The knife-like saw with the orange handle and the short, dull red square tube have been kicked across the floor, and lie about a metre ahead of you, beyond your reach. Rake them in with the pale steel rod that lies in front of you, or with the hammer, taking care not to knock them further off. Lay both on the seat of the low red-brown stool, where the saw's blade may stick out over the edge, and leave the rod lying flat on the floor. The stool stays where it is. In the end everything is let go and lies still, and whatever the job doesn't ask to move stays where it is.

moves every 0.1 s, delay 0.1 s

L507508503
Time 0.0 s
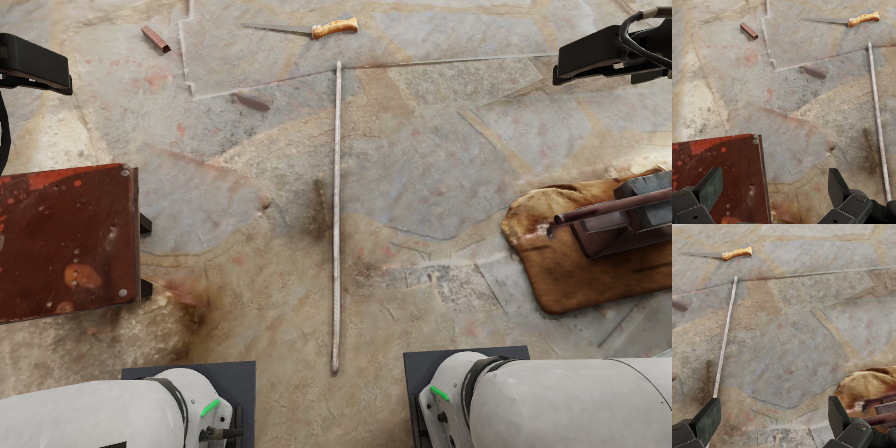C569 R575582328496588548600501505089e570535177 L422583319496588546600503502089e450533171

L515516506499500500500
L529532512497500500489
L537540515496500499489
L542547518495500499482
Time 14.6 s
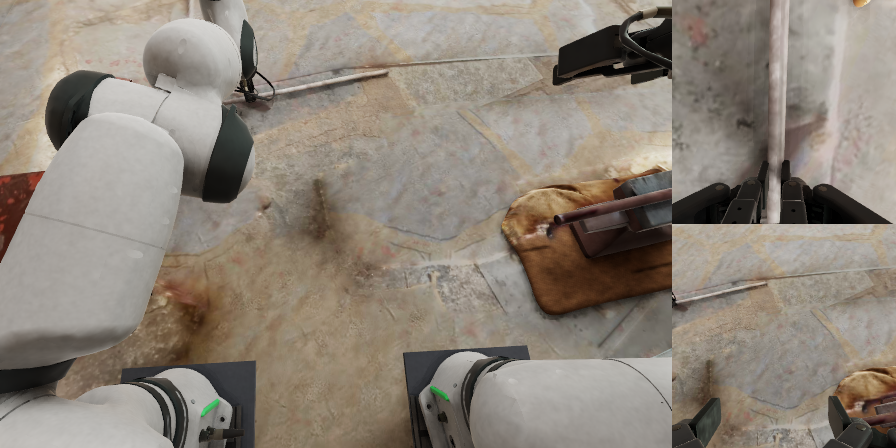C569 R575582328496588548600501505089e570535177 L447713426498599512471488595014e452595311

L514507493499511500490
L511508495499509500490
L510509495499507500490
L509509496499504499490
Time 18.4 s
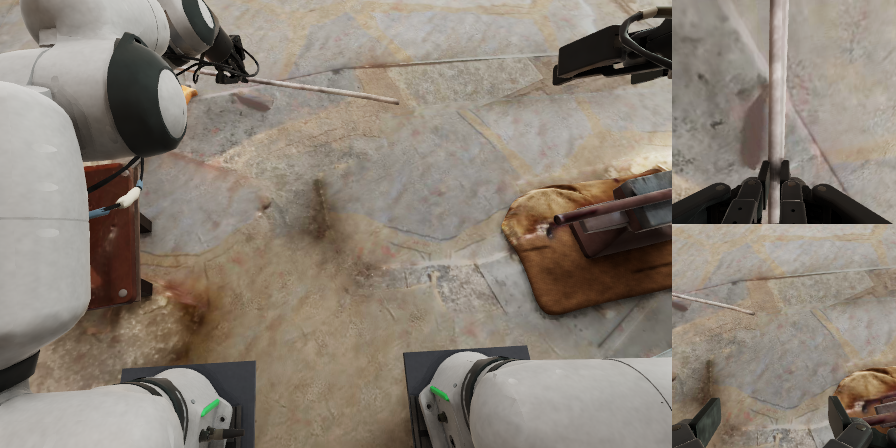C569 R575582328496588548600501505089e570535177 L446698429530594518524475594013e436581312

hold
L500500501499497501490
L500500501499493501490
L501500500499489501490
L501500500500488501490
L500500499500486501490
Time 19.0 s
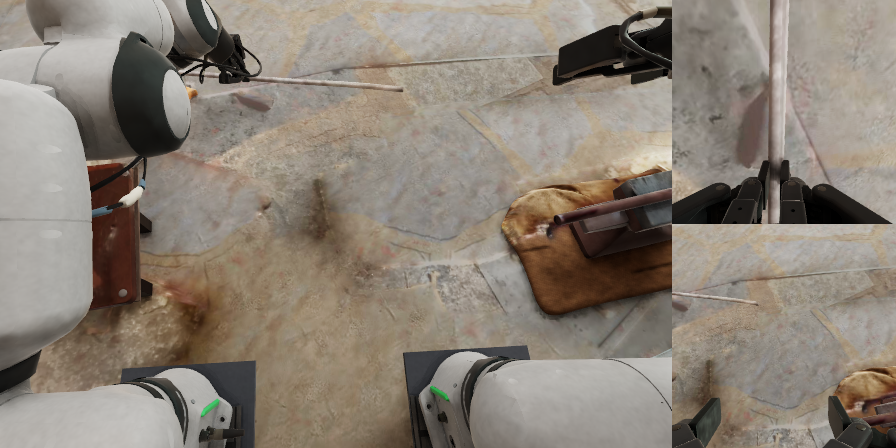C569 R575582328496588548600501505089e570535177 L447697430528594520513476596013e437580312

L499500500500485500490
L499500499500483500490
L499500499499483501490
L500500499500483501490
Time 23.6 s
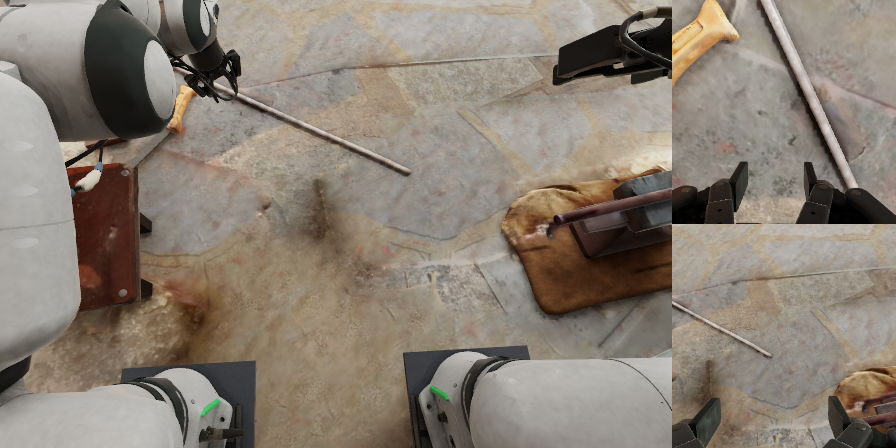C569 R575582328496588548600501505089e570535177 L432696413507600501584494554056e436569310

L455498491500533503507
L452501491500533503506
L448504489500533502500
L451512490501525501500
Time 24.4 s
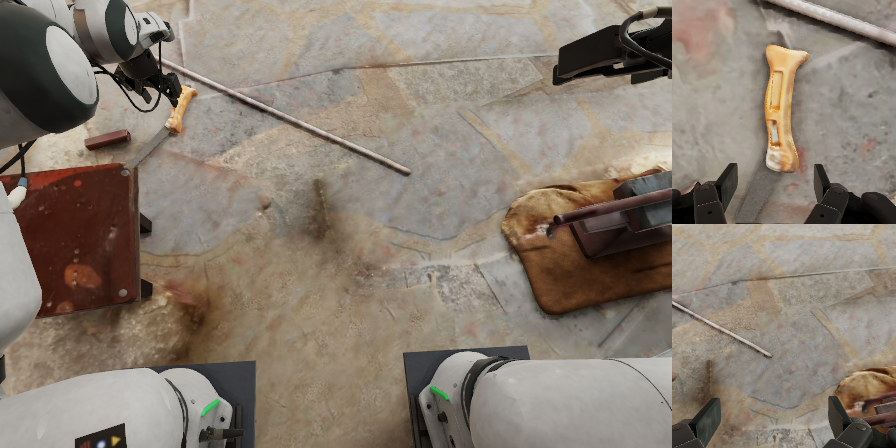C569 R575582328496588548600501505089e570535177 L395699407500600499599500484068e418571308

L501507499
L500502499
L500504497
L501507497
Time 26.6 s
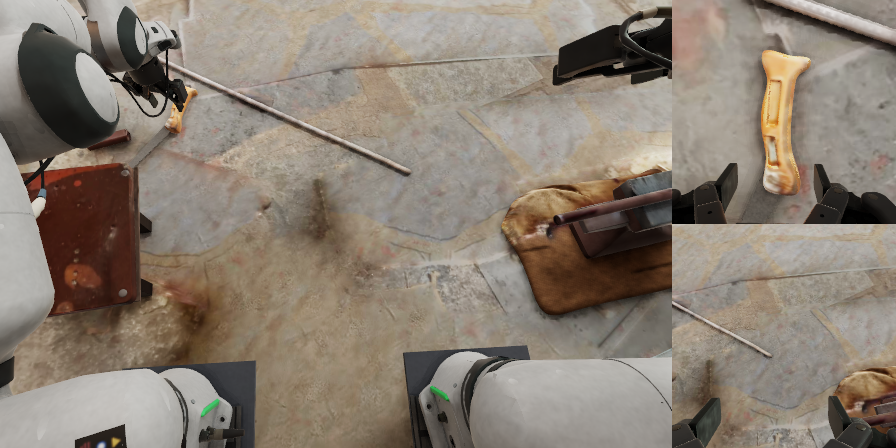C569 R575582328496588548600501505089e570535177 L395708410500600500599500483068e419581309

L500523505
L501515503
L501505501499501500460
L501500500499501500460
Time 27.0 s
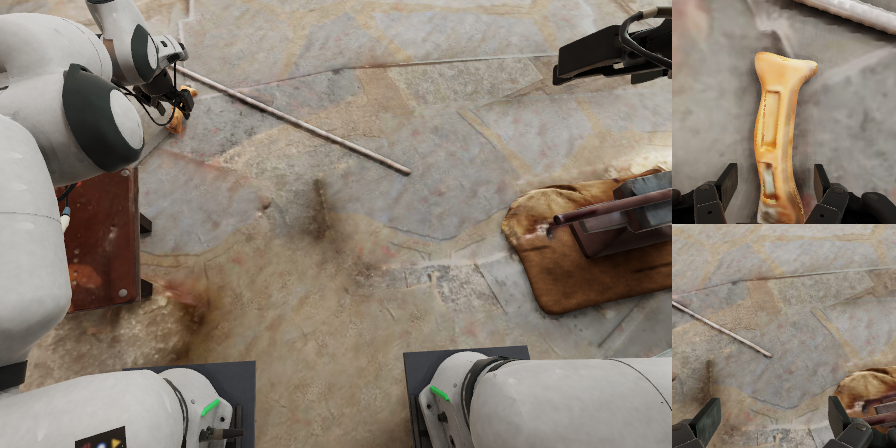C569 R575582328496588548600501505089e570535177 L396717412500600500599500483066e419593309

L500498500500500500460
L501499500500500500460
L501500499500500500460
L500501499500500500460
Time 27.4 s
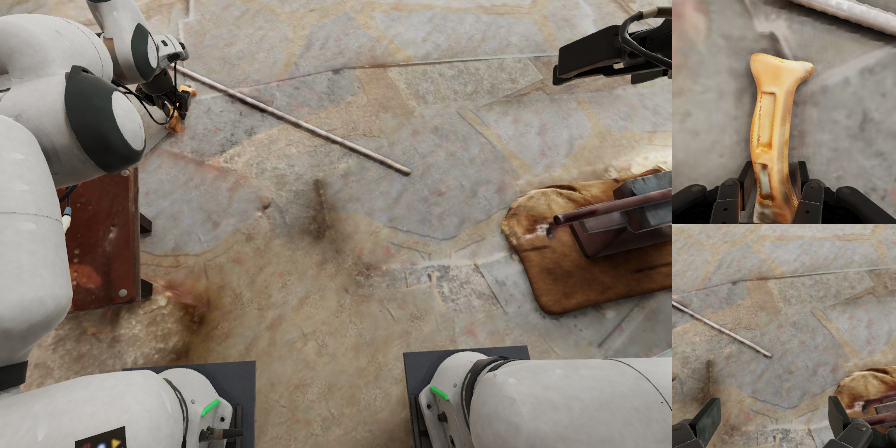C569 R575582328496588548600501505089e570535177 L396716412500600500598500482041e419593309

L500501499500500500460
L500500499500500500460
L500490499
L500480499
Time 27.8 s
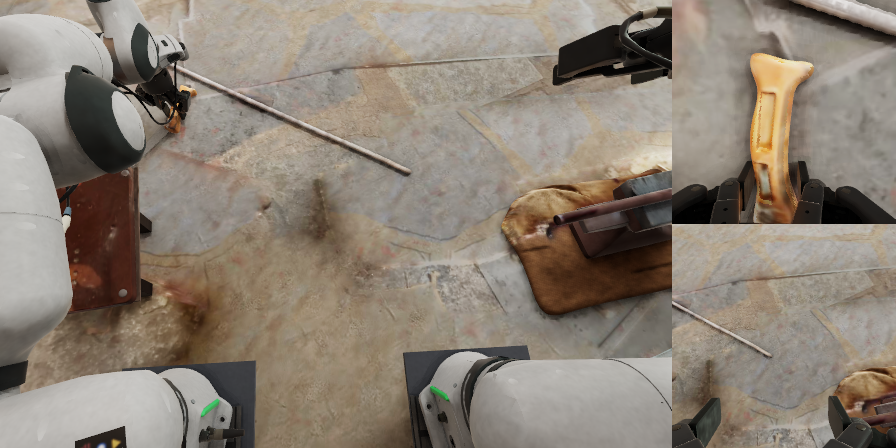C569 R575582328496588548600501505089e570535177 L396716412500600500598500482041e419592309

L500457498
L501444497
L500436489499504500490
L499437484499508500490
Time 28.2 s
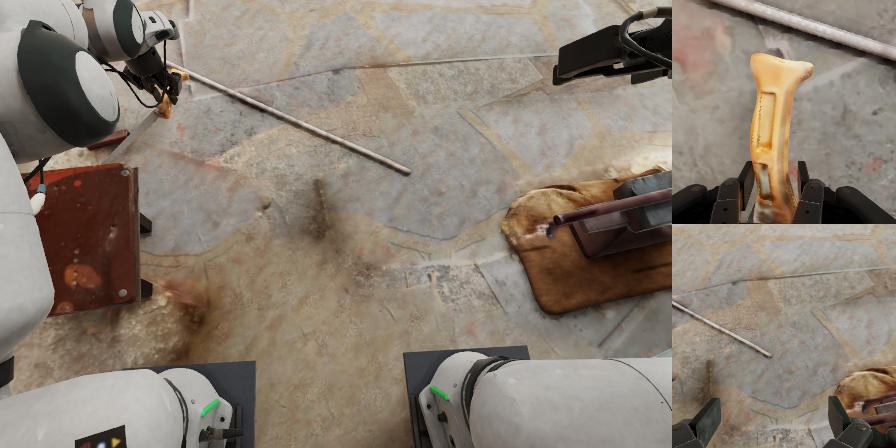C569 R575582328496588548600501505089e570535177 L395698412500600500598500481041e419576308

L497441474500513499490
L495443468500516499490
L493451456500518500490
L493457450500519500490
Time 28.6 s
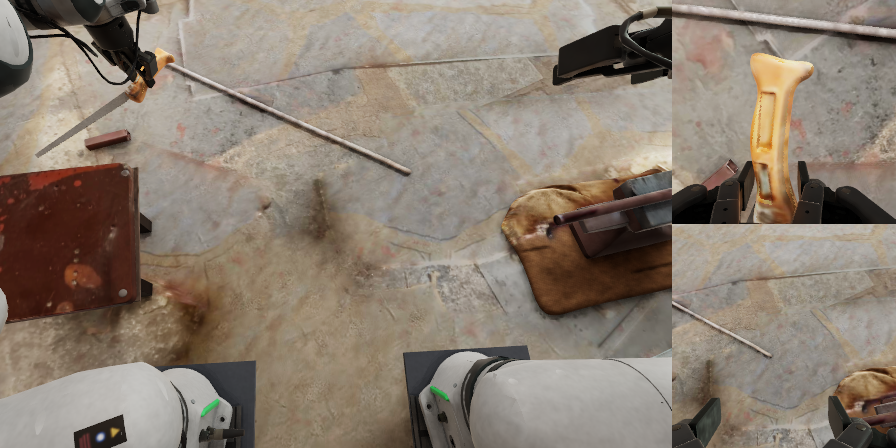C569 R575582328496588548600501505089e570535177 L393672402500600499592500461041e417550299

L493467443500520499490
L490472440500522499490
L488480437501523500490
L490485435501522500490
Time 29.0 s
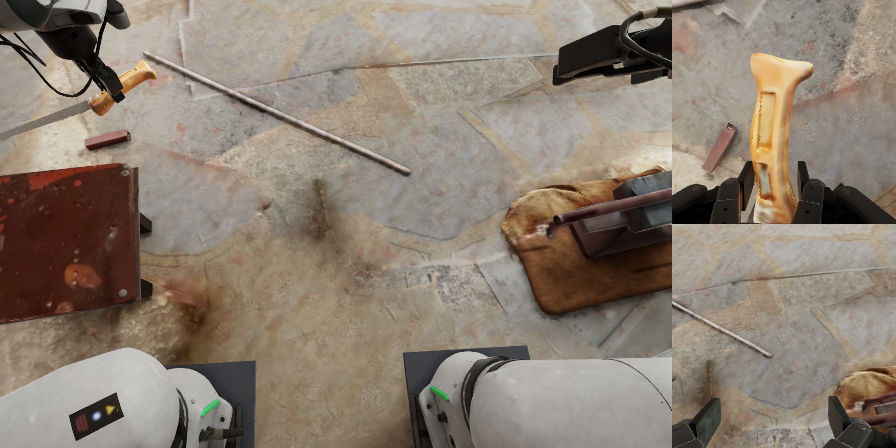C569 R575582328496588548600501505089e570535177 L388658378500600499574499433041e416529282

L490490434500522500490
L489492435500522499490
L489496436501520499490
L490499435501519499490
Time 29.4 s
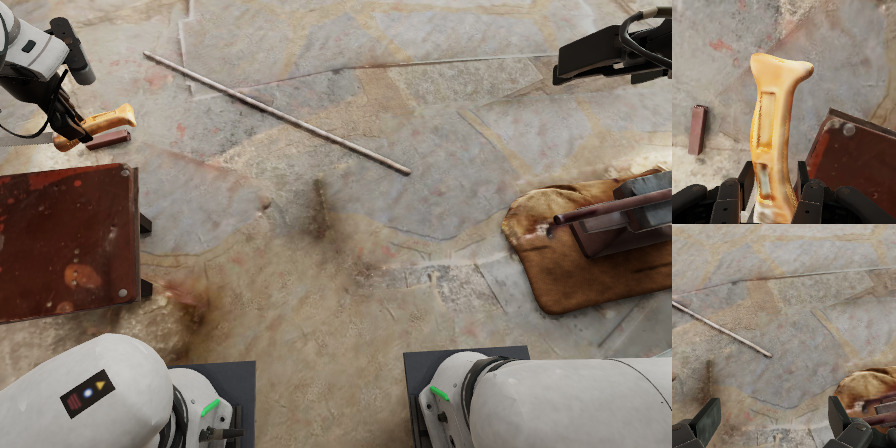C569 R575582328496588548600501505089e570535177 L383654351500600499548499412041e419517264

L491503435501517500490
L490504436501515499490
L489508437501511499490
L489510438501507500490
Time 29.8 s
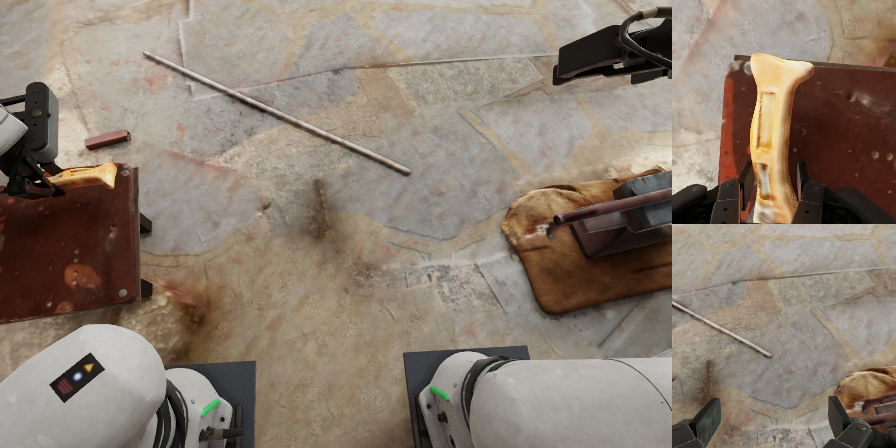C569 R575582328496588548600501505089e570535177 L378656323500600499524499403041e425510252

L491513447501503500490
L493514454
L493514466
L495515473
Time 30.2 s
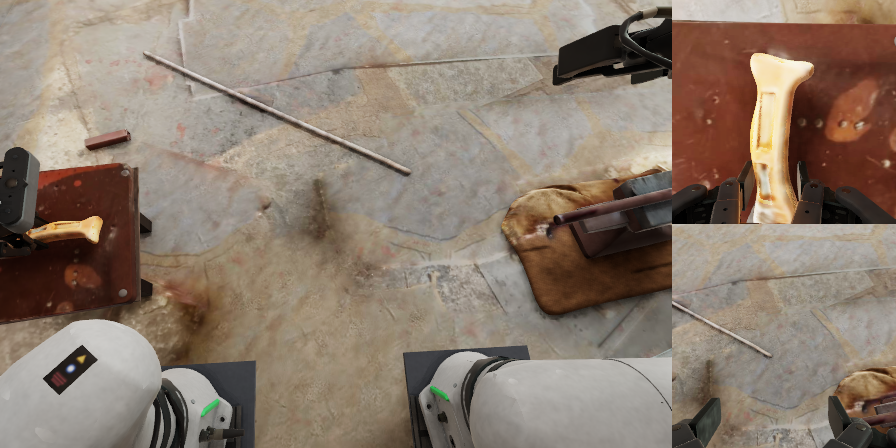C569 R575582328496588548600501505089e570535177 L374662302500600499520499402041e427509246

L498513486
L499512493
L499505498
L499501499
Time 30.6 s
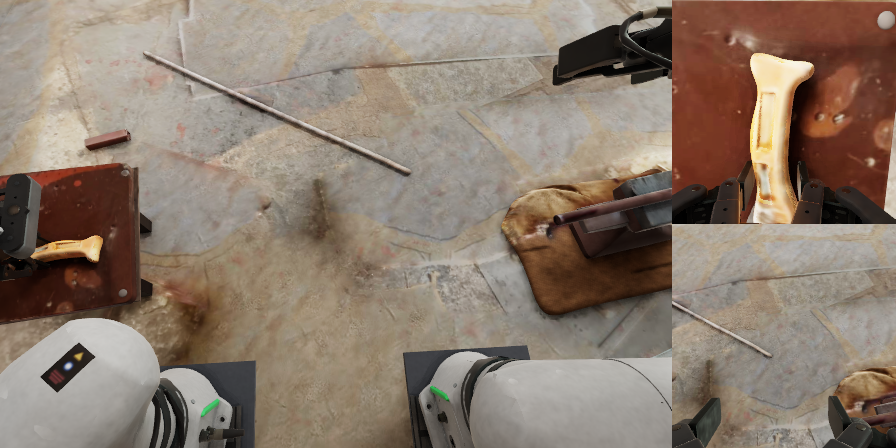C569 R575582328496588548600501505089e570535177 L373667296501600500520500402041e423509246

hold
hold
hold
hold
L500499499500500501523
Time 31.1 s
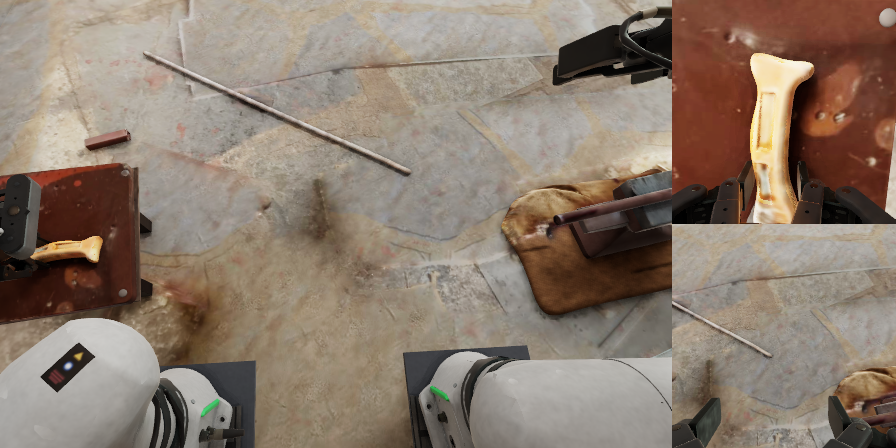C569 R575582328496588548600501505089e570535177 L373667296500600500520500402041e423509247

L500499499500500501523
L499488505500500500523
L498477510500500500516
L495464529500500499507
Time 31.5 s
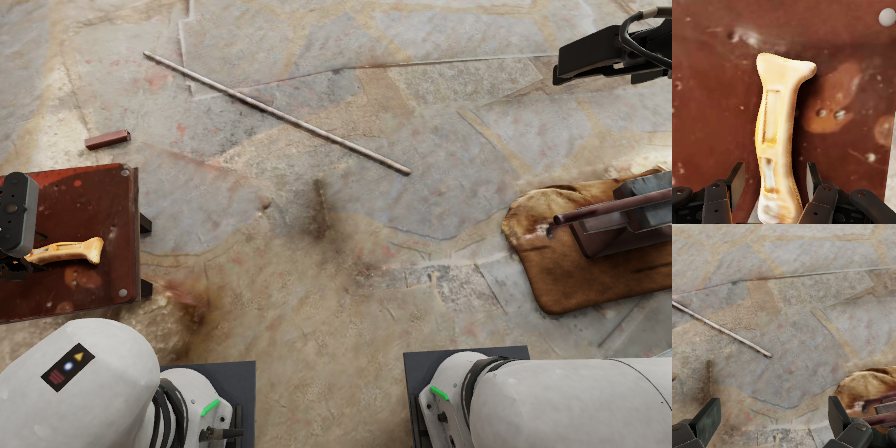C569 R575582328496588548600501505089e570535177 L372664297499600500520500402060e425509246

L492461543
L488467558499499499500
L486475561499498499500
L485487564499498499500
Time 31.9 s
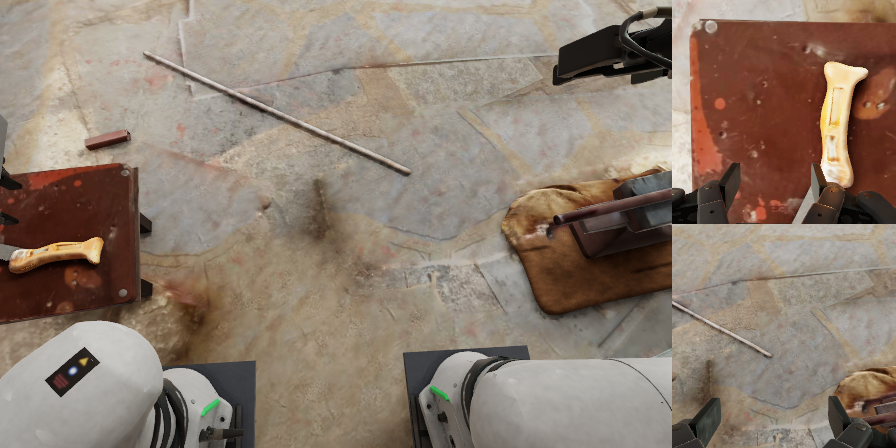C569 R575582328496588548600501505089e570535177 L368648316499600500521500402064e428508246

L484493565499497499500
L484503566499497500494
L484510566500498500494
L484522563500498499493
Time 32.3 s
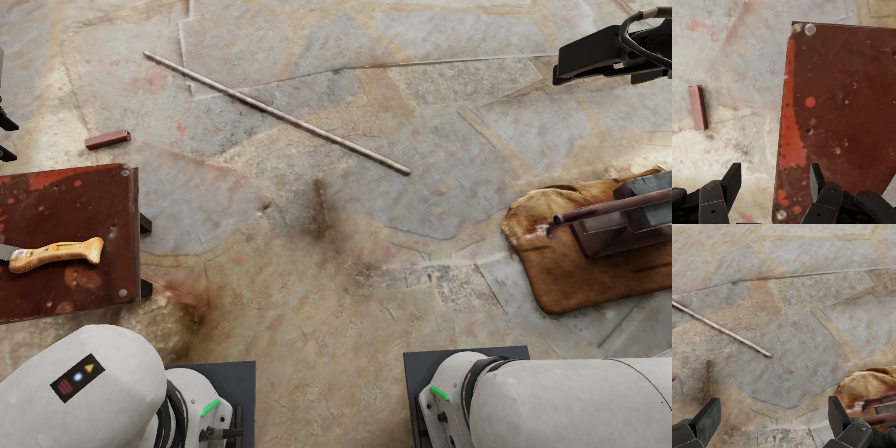C569 R575582328496588548600501505089e570535177 L361646344499600500524500403060e416516259

L484528561500497499500
L485538557499497500500
L487543554499498500500
L488550547499498500500
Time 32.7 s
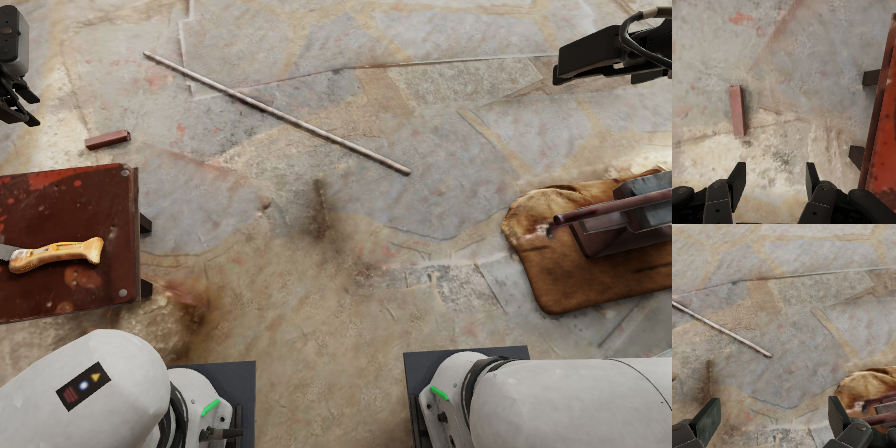C569 R575582328496588548600501505089e570535177 L356659369500600500528500404055e404532277

L488553543500497500500
L490558536
L491560532
L493554523
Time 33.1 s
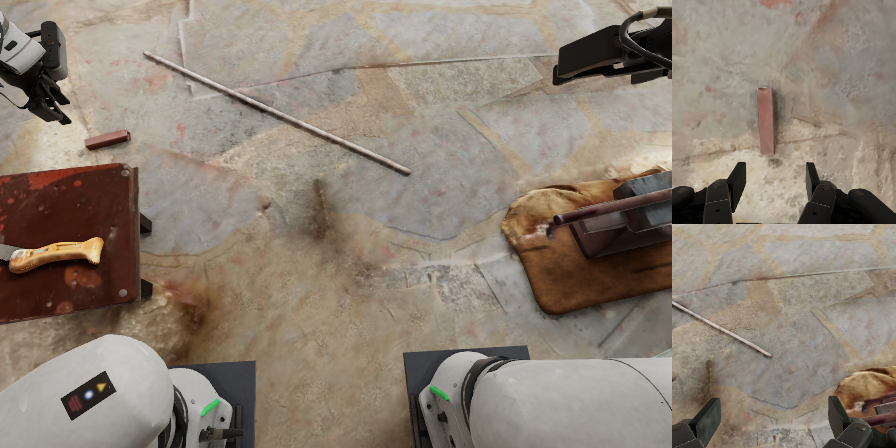C569 R575582328496588548600501505089e570535177 L352682385500600500531500405055e397555292

L494547518
L497533510
L498526506
L500513501
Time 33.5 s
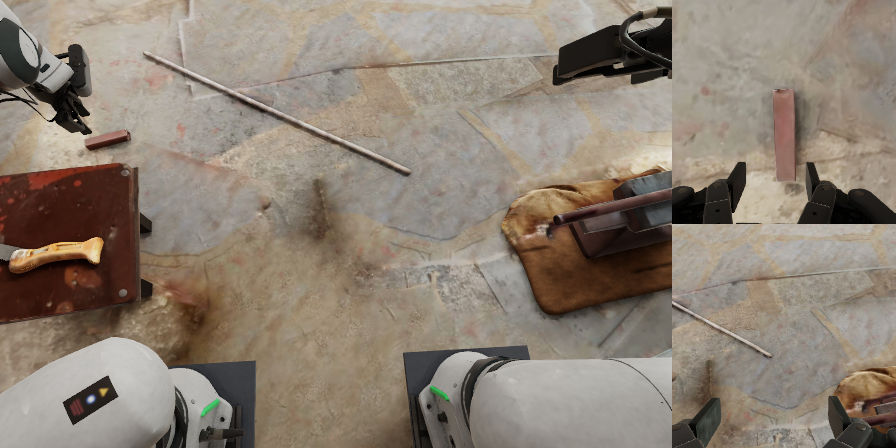C569 R575582328496588548600501505089e570535177 L350700391500600500531500405055e396574298

L500504501
hold
hold
L501502499
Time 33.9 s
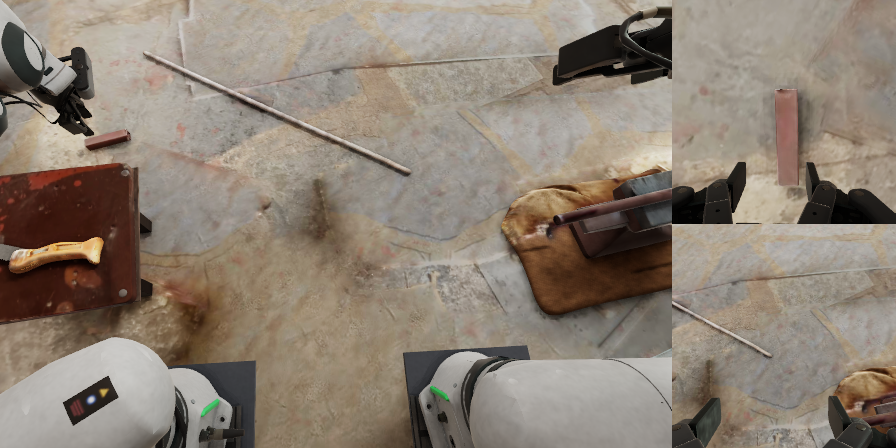C569 R575582328496588548600501505089e570535177 L349702392500600500531500405055e396576298

L501502499
L501502500
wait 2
L507510499500498500500
L514519498
L514529499
L509531500
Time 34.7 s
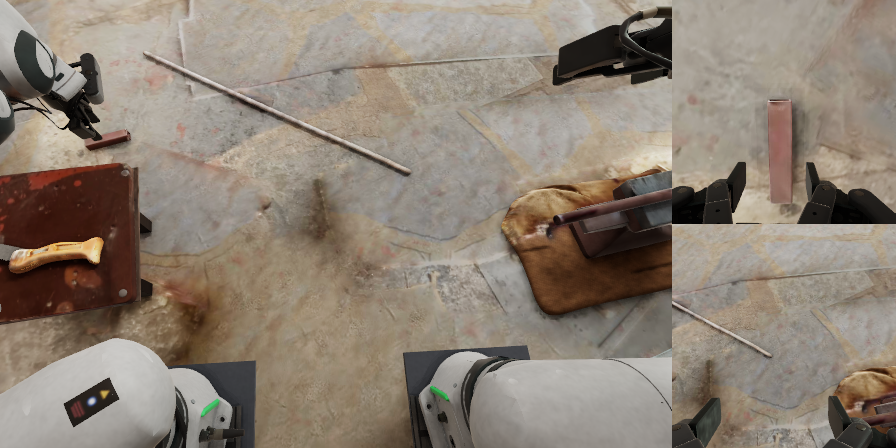C569 R575582328496588548600501505089e570535177 L353707391500600499532499405055e396578299

L501525500
L499517501
L499506502500499500460
L500501501500499500460
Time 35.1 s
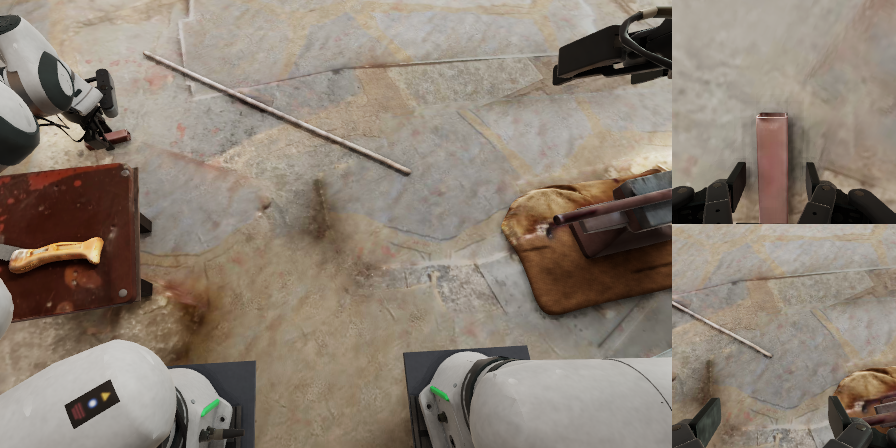C569 R575582328496588548600501505089e570535177 L355717391500600500533500405053e397585300

L501499500500500500460
L501500499500500500460
L501500500500500500468
L500500500500500500475
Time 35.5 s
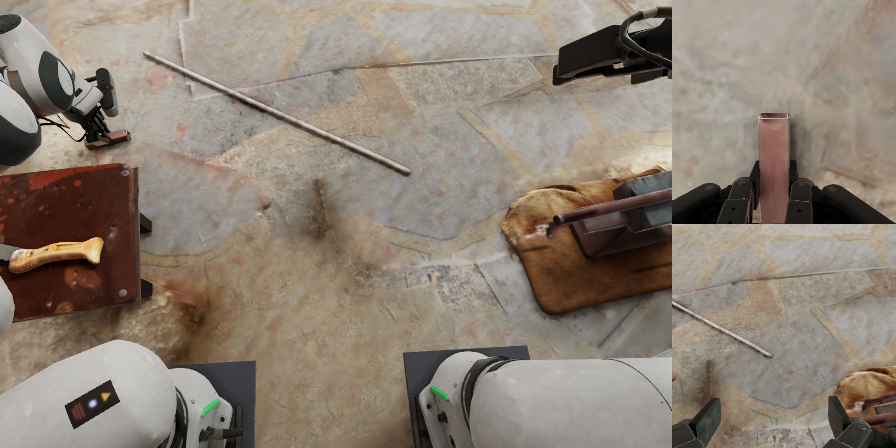C569 R575582328496588548600501505089e570535177 L355716391500600500533500406025e397585300

L500500500500500500475
L500500500500500500475
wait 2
L500489500
L500478500
L502456496
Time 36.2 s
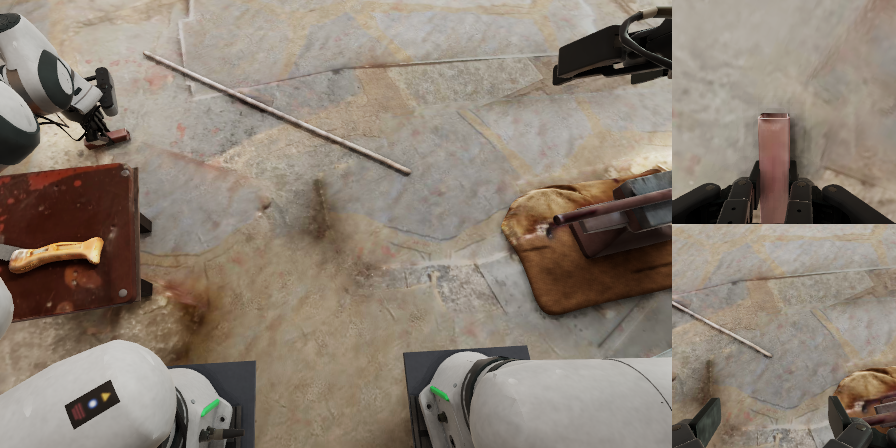C569 R575582328496588548600501505089e570535177 L354714391499600500533500406025e397582300

L503443492
L505435486500501499490
L506435483500502499490
L509438477500503499490
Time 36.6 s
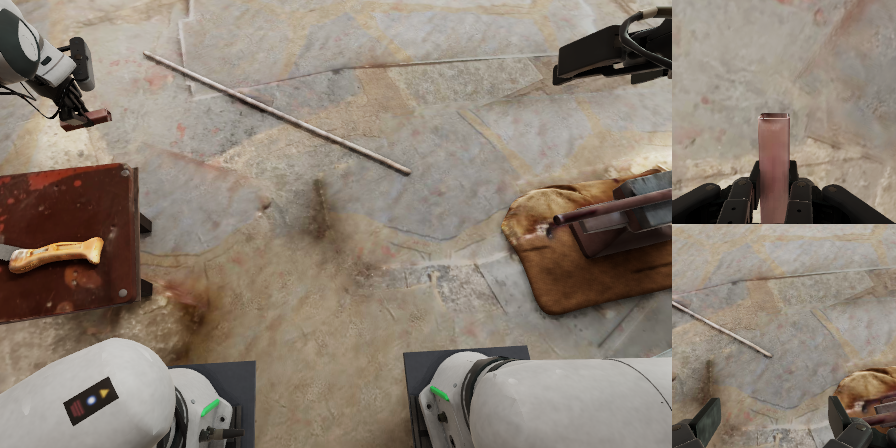C569 R575582328496588548600501505089e570535177 L355690388499600500532500405025e398561295

L510439473500503499490
L512442465500503499490
L513446460500504499490
L516455452500504500490
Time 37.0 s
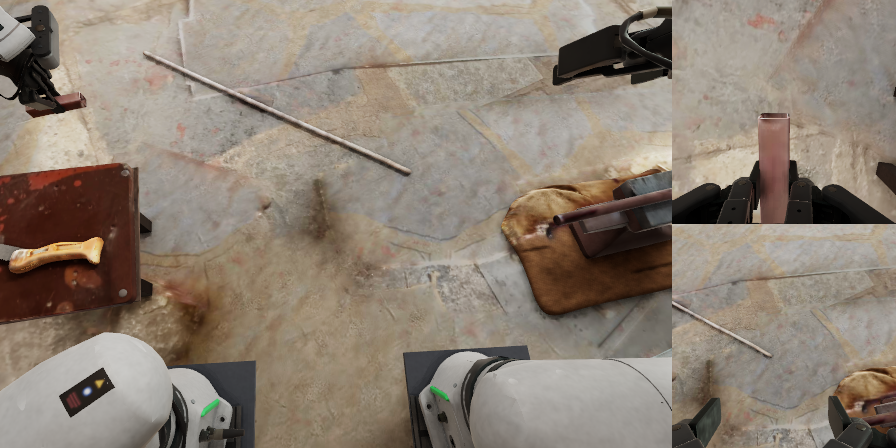C569 R575582328496588548600501505089e570535177 L358664377499600499528500404025e402538282

L518461448500503500490
L520475441501503499490
L519486437501504499490
L519504436501503500490
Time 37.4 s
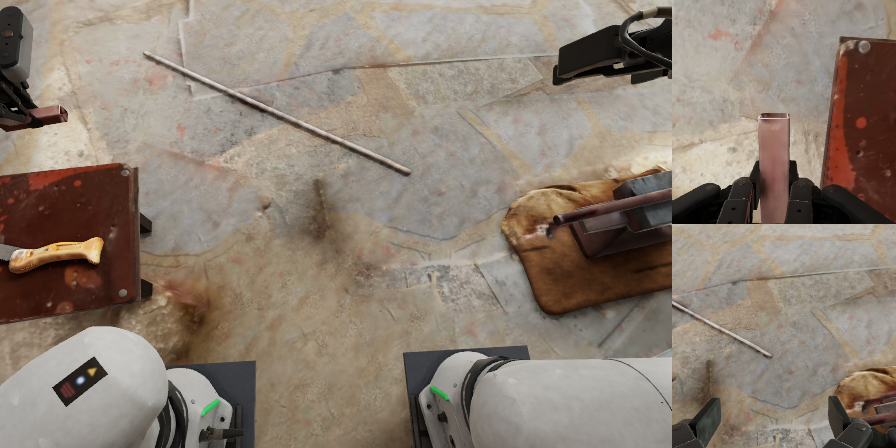C569 R575582328496588548600501505089e570535177 L365649354499600499523499403025e412520265

L520513439501502500490
L518524451
L512527459
L507527473
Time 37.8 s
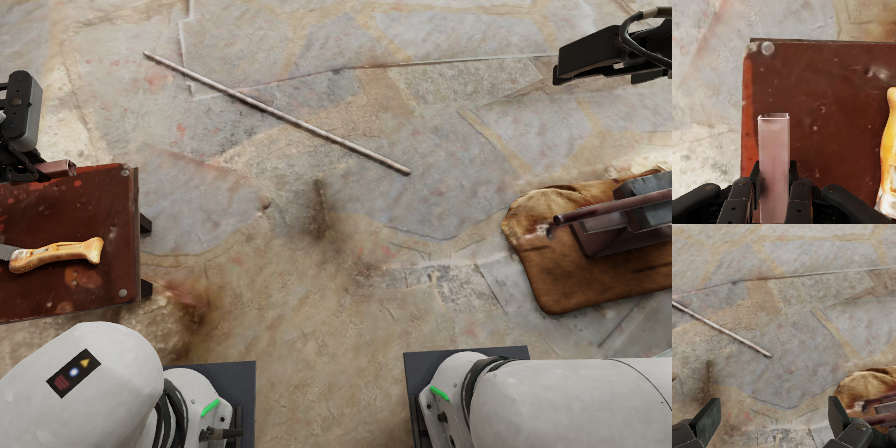C569 R575582328496588548600501505089e570535177 L372656330500600499521499402025e420512255

L505526481
L502519492
L500515497
L499505500
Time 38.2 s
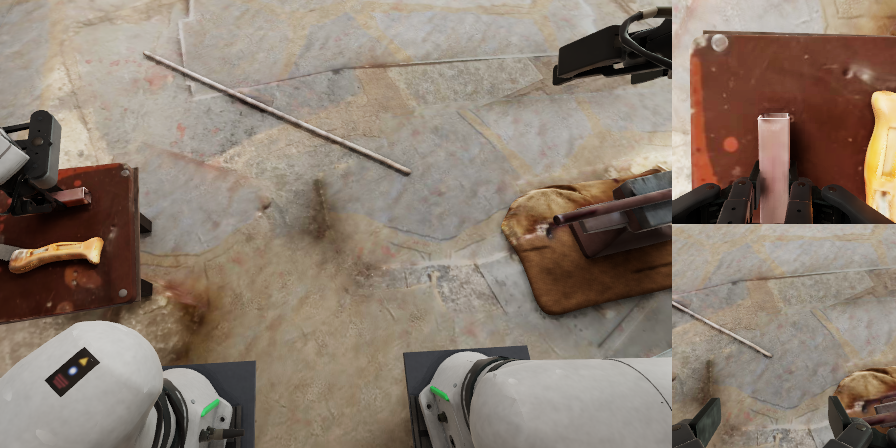C569 R575582328496588548600501505089e570535177 L375665322500600499520500402025e417513256

hold
hold
hold
L501500500500500500529
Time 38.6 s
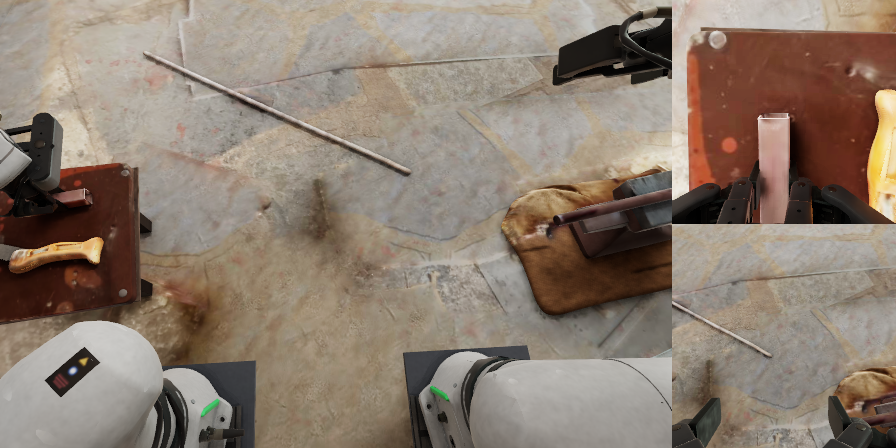C569 R575582328496588548600501505089e570535177 L374666323500600500520500402025e417514256

L501500500500500500529
L500489500500500500529
L500479499500500500520
L501460499500500500511
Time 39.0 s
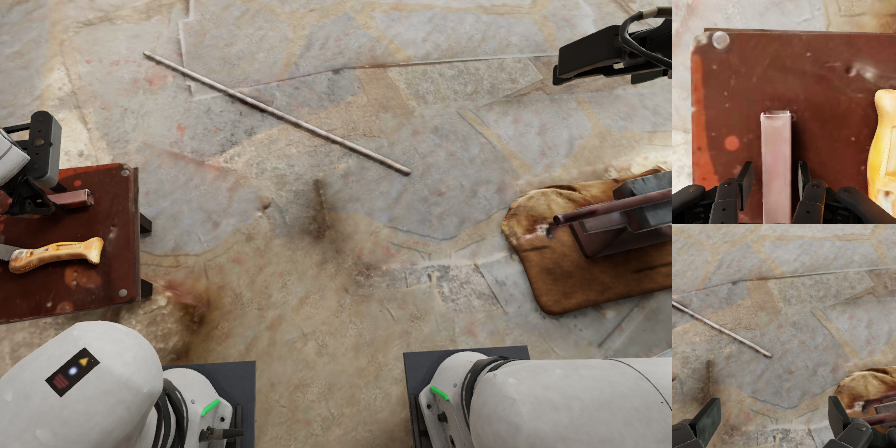C569 R575582328496588548600501505089e570535177 L374664323499600500520500402047e419513255

L503452499
L503448498
L502451498
L501463500
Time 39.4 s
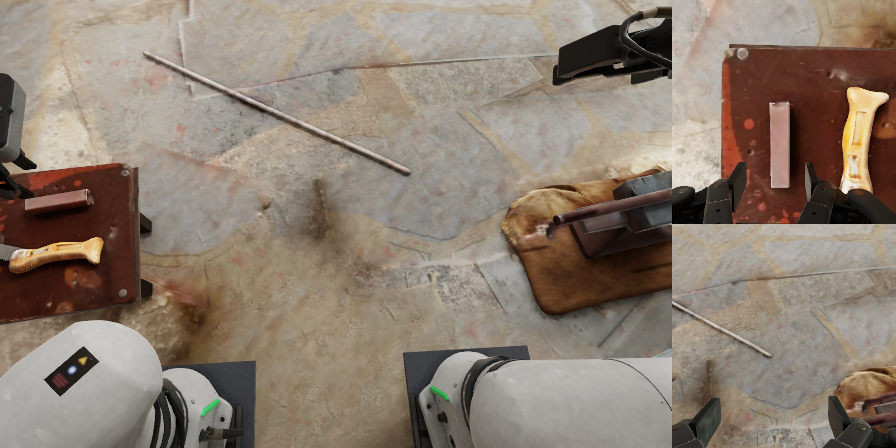C569 R575582328496588548600501505089e570535177 L374643323498600500521500402054e432508245

L501473501
L501489500
L501498500
L501502500
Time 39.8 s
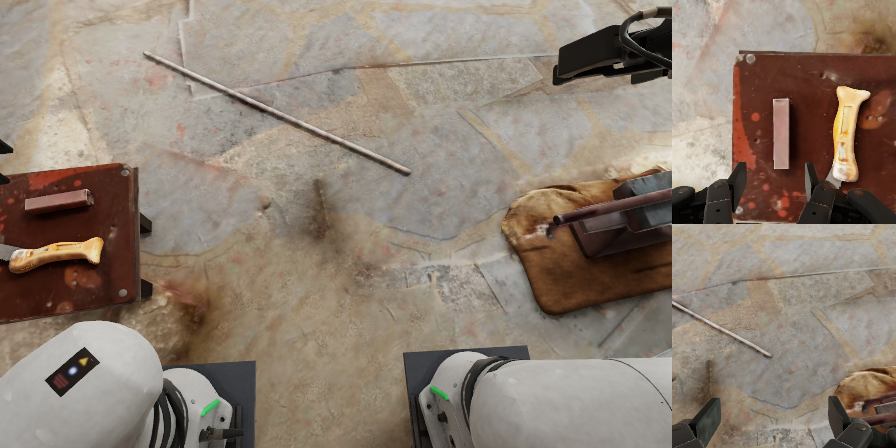C569 R575582328496588548600501505089e570535177 L374633323499600500521500402054e438507240

L501502501
hold
hold
hold
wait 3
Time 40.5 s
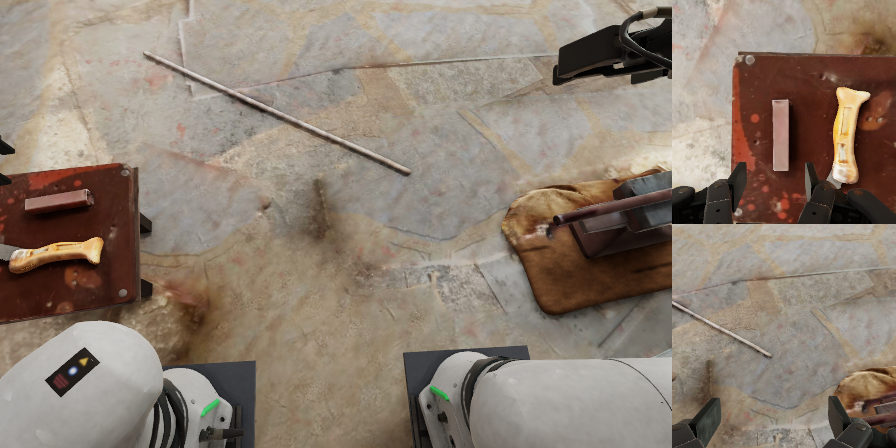C569 R575582328496588548600501505089e570535177 L375634323499600500520500402054e438507240

hold
hold
hold
hold
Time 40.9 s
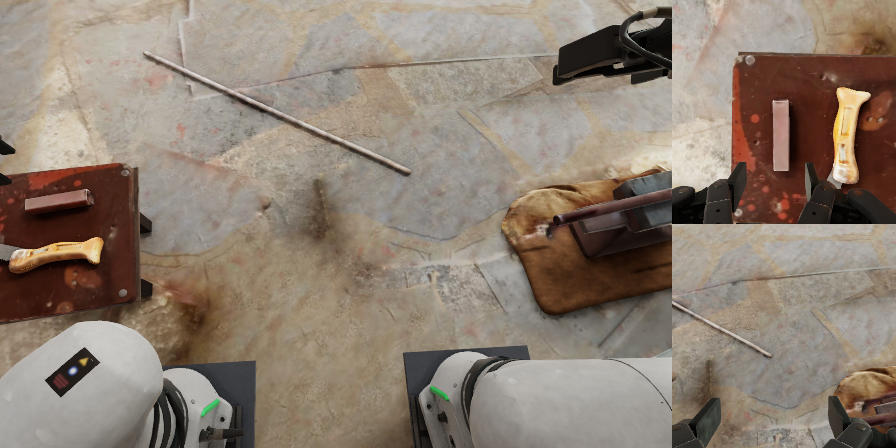C569 R575582328496588548600501505089e570535177 L375634323499600500520500402054e437507240

hold
hold
hold
hold
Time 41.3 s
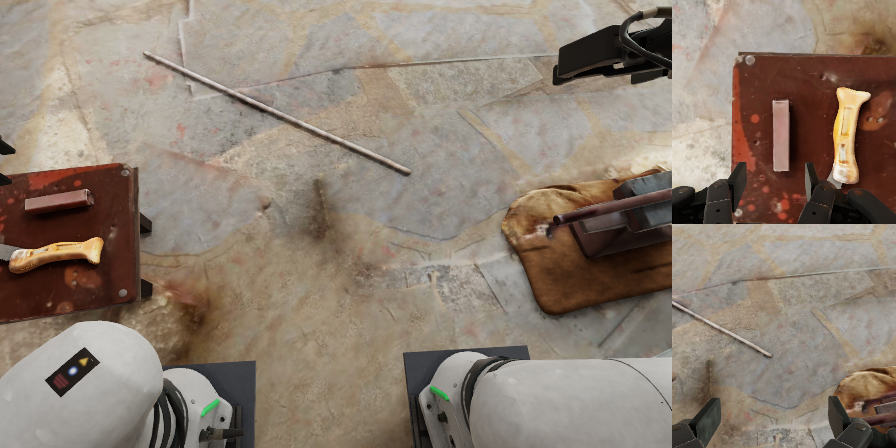C569 R575582328496588548600501505089e570535177 L375634323499600500520500402054e437507240

done
